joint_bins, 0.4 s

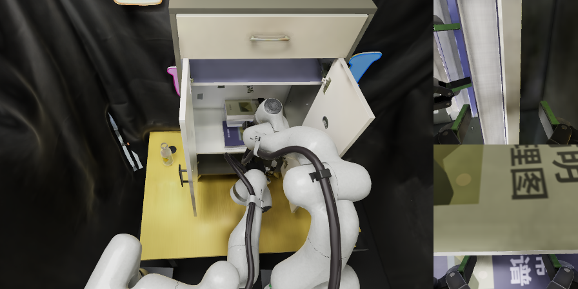R joints 2 25 7 -112 -11 158 14, 704 -204 376, 37 2 -93, 8 -100 1, 91. L joints 73 -96 -105 -102 16 167 -24, 619 -159 330, 98 15 -13, -13 -1 -99, 91. Camera -88 11 1443, 54 -1 -84, 2 -100 3

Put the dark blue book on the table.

129 127 128 130 128 126 129 255 137 133 126 137 147 125 117 255
